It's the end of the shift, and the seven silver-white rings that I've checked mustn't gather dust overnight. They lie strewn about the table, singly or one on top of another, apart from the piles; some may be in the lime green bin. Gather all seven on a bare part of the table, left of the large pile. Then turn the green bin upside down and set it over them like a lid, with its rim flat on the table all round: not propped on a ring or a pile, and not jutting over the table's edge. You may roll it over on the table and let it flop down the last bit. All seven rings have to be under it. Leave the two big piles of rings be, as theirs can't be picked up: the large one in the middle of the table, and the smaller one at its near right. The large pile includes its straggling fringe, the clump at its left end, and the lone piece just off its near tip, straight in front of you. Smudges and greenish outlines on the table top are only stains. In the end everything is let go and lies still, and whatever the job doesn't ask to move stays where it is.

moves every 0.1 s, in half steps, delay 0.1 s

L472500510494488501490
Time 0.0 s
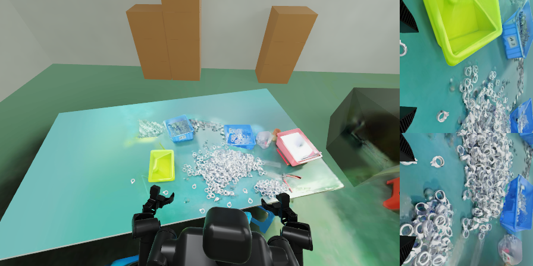C549 R609773350484561578598500521094e601757229 L446772361531558576593498464095e438760241

L442500519489478505490
L436492527491478506491
L436492527491478503489
L432494527491474503492
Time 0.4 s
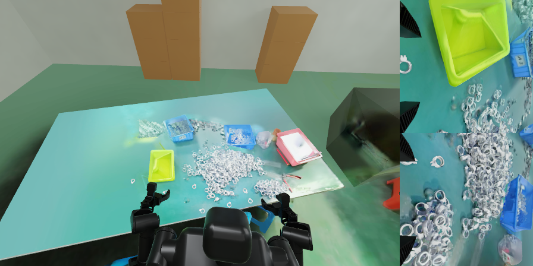C549 R609773350484561578598500521094e601757229 L437773364519564574597498477084e436761249

L428496529495476504487
L459496518497486501490
L484496506493492500494e411454504
L470496509487486501500e382436515
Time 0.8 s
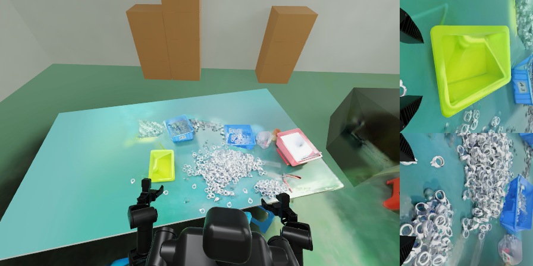C549 R609773350484561578598500521094e601757229 L427772369510566574599498489071e432762258

L432492512482474502492e369424531
L410484517480466501492e378424551
L391474524478458500487e394428566
L379468528478454500491e405428574
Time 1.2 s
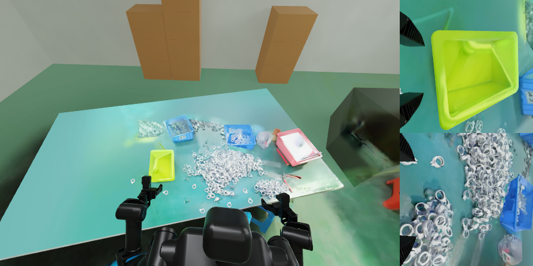C549 R609773350484561578598500521094e601757229 L422775371503571570600499496064e420755261

L372468530478452497494e412424571
L372474530478454497500e417418560
L384492526479458496500e429420546
L412512524483468496500
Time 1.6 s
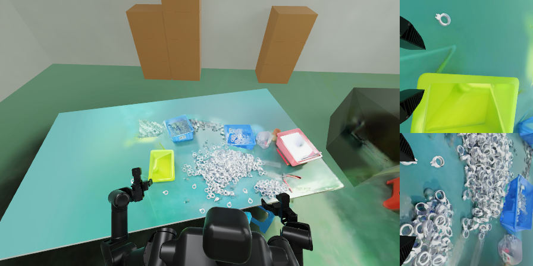C549 R609773350484561578598500521094e601757229 L402771377487579560598499522056e407744271

L439532520484474494500
L440534522486474496500e476458529
L441536521487474494500e477458531
L444536516486476496500
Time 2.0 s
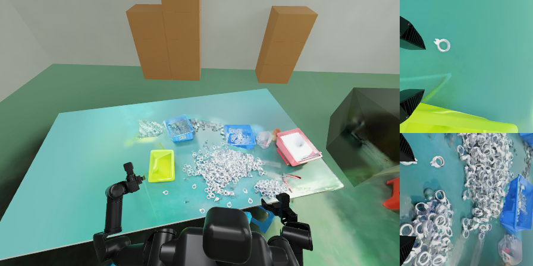C549 R609773350484561578598500521094e601757229 L388776381479585548591499541056e401735278

L465526510491484496500
L473516511495490497500
L472516510495490497500
L470516509495488497500
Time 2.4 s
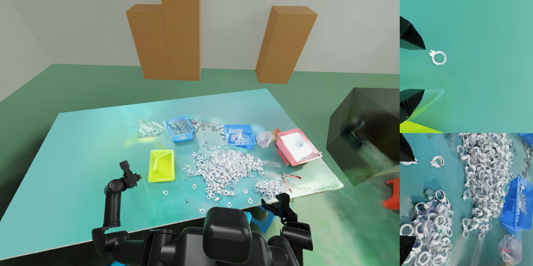C549 R609773350484561578598500521094e601757229 L381781384476588540586500551056e399731283

L477512509497490498500
L481510507498492499500
L484508506498494499500
L488508504
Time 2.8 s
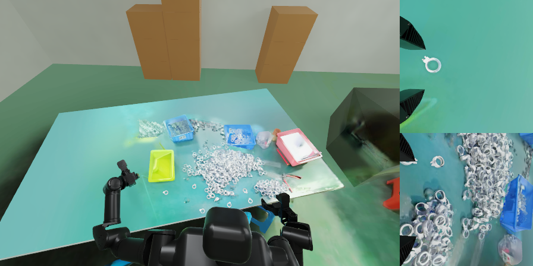C549 R609773350484561578598500521094e601757229 L376784385475590537583500556056e400730286

L489506505498496499500
L488506504
L488506504497496501500
L489506502497496501500
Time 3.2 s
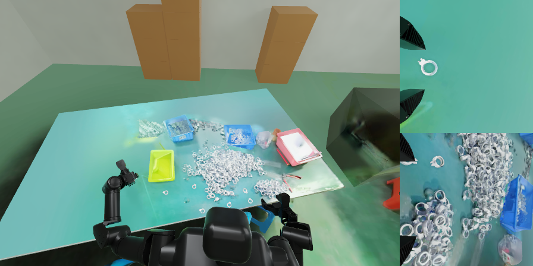C549 R609773350484561578598500521094e601757229 L374785386475590535581500558056e400729288

L494502501
hold
hold
hold
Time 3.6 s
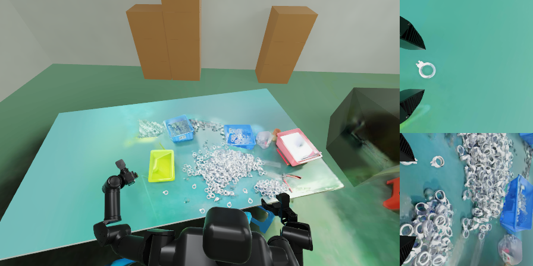C549 R609773350484561578598500521094e601757229 L373785386474590534581500559056e400729290

L493528510
L487554520
L488560518
L489548517
L492528512
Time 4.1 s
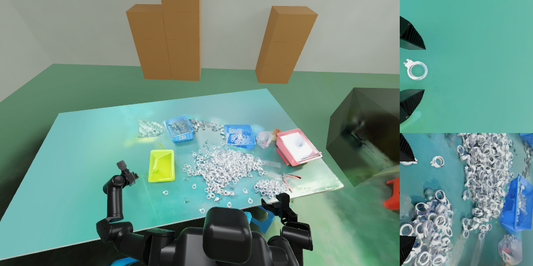C549 R609773350484561578598500521094e601757229 L371794390474590534581500559056e402729293

L498510503498500499460
L499500502500500500460
L500500500500500500460
L500500500500500500471
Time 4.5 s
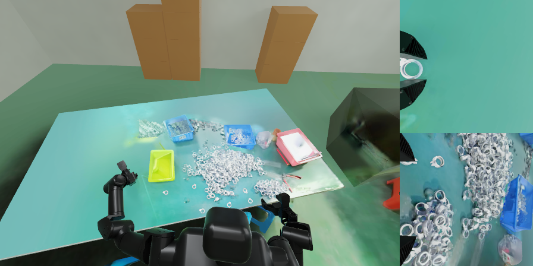C549 R609773350484561578598500521094e601757229 L370797391475591534580500559028e403729295

L500500500500500500472
L500500500500500500472
L500500500500500500472
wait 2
L500486500
L500472500
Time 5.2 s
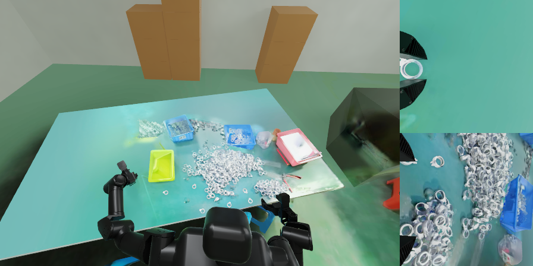C549 R609773350484561578598500521094e601757229 L370797390475591534580500559028e402729295

L499450502
L498438503
L498458506
L498482506
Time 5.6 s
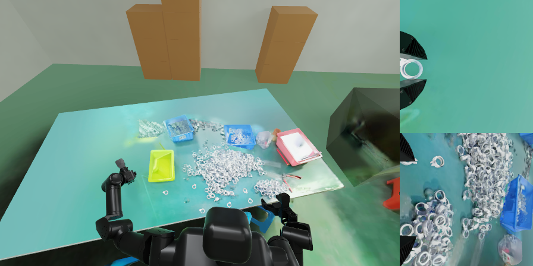C549 R609773350484561578598500521094e601757229 L370788390475591533580501560028e401727295

hold
hold
L527486489500502500490
L550474475500506500490
L560474470501508498490
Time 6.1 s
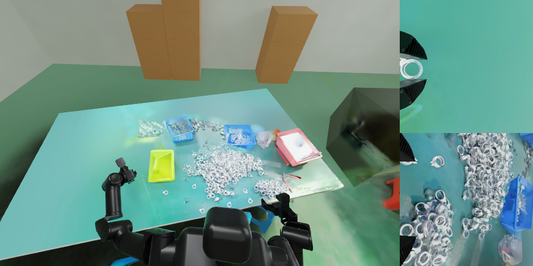C549 R609773350484561578598500521094e601757229 L374785389475591534581500559028e401728293

L557474468500508500490
L559472469500508500490
L558472471502508501490
L559474469502508501490e483492457
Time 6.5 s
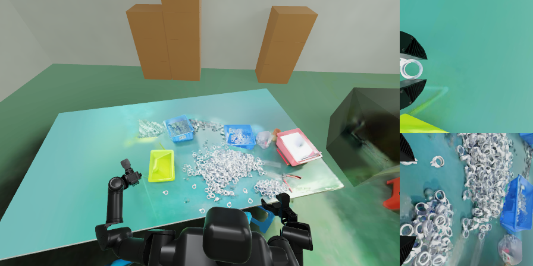C549 R609773350484561578598500521094e601757229 L386779383477591535584500554028e401732286

L561476469500508500490e477480456
L556478465499508502490
L562490464500508500490
L564496465500508500490e487488462
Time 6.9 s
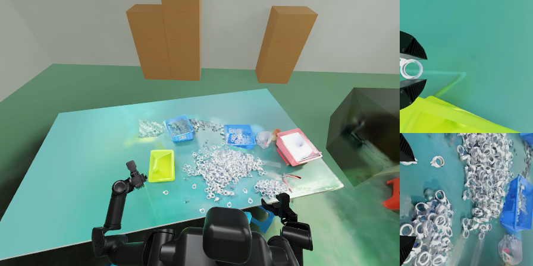C549 R609773350484561578598500521094e601757229 L398775376479591537587500550028e398730278

L565500467500508500490e481478463
L559510465499510502490
L563526463500510500490
L561528466500508500490e495496471
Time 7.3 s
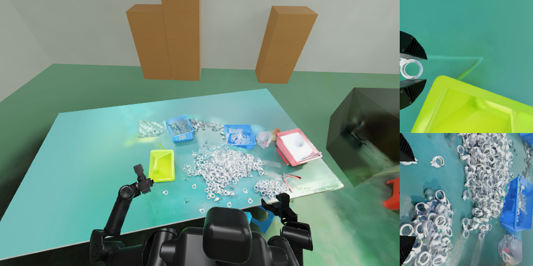C549 R609773350484561578598500521094e601757229 L410776370481590538590500544028e397730272

L560530468500506500490e489482473
L556536465499508502490
L560542463497510501490
L557538468498508499490e496492488
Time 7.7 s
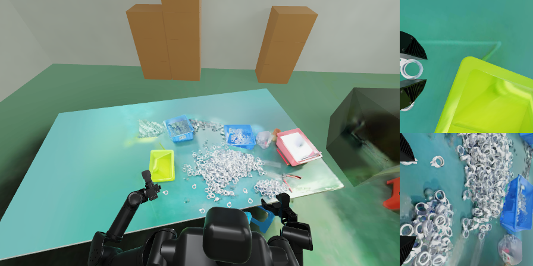C549 R609773350484561578598500521094e601757229 L422782364483590539592500540028e397730267

L548534474e489482491
L537532477497506501490
L532528480
L524520485
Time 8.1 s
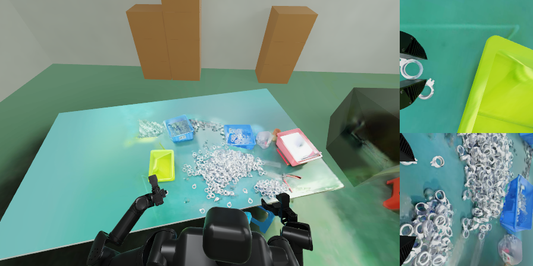C549 R609773350484561578598500521094e601757229 L430788359484591539593500537028e396729265

L516520491e492484502
L508520496e487476506
L502518494
L504516493
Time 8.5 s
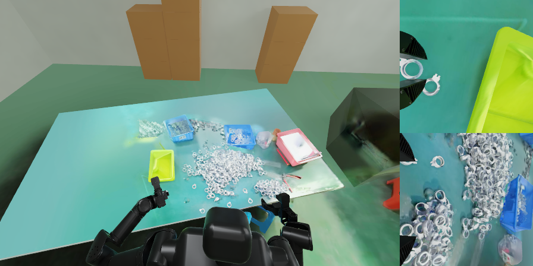C549 R609773350484561578598500521094e601757229 L433791358485591540593500536028e395728265

L502514497
L503514499e494488506
L500514500e491484506
L499512497
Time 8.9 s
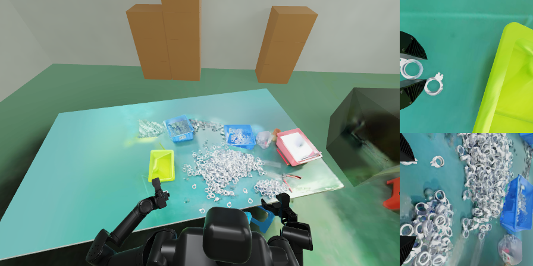C549 R609773350484561578598500521094e601757229 L434794358485591540593499536028e395727265

L501510496499500502514
L499504497500500500509
L499500502500500500508
hold
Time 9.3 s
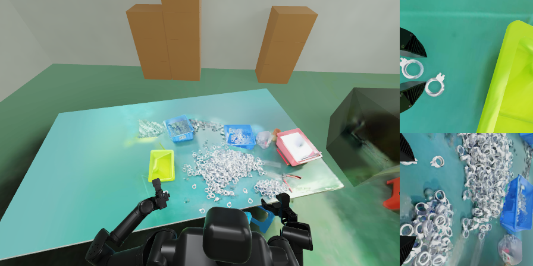C549 R609773350484561578598500521094e601757229 L434795357485591539593500536035e395726266

hold
hold
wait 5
L508478503500504500500
L518456505500508500500
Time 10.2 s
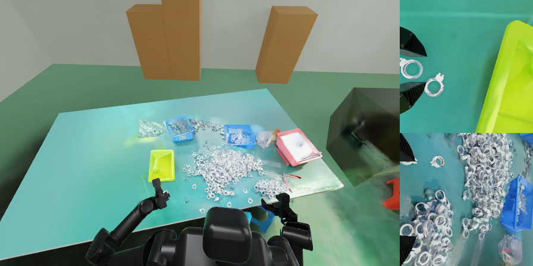C549 R609773350484561578598500521094e601757229 L434795357485591539593500536036e395726267

L543460519503516499508
L563480525503520499508
L572492521500522500506e505500554
L571492523500522500509e512512554
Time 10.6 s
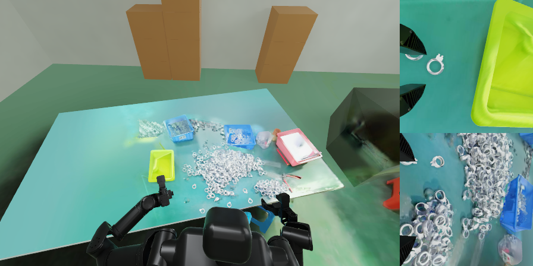C549 R609773350484561578598500521094e601757229 L443790360489591540597500525043e395725273

L569492526502522501507
L573494524501522498505
L572492526501522498507
L572492526503522499506
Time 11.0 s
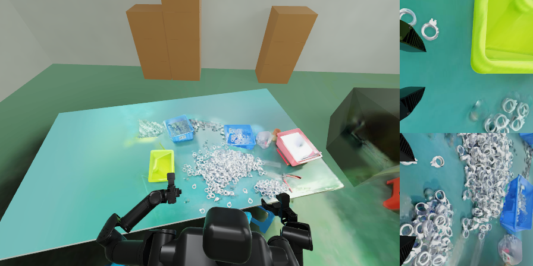C549 R609773350484561578598500521094e601757229 L457789364495591541600501510050e399730283

L570494525503522499500e528516552
L570494525501522498500e528508555
L569492526500522500500
L567494523500520500500
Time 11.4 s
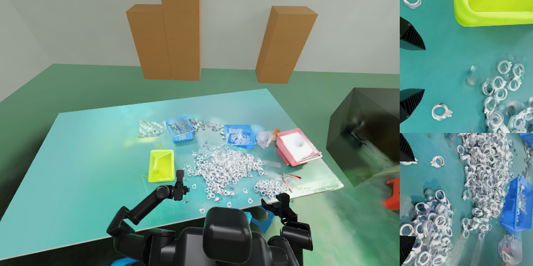C549 R609773350484561578598500521094e601757229 L471788369502591542600500494055e405734292

L542496516501512498500
L533496512501508498500e508490527
L533496512500508500500e506484530
L531496511502510501500
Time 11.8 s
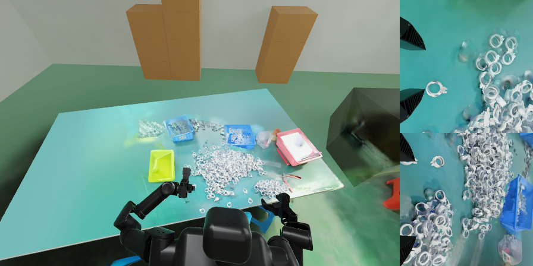C549 R609773350484561578598500521094e601757229 L480787372506591541599500485055e410736299

L528498509502508501500
L522498507500506500500
L517498507e502486518
L514498504500504500500e498482518
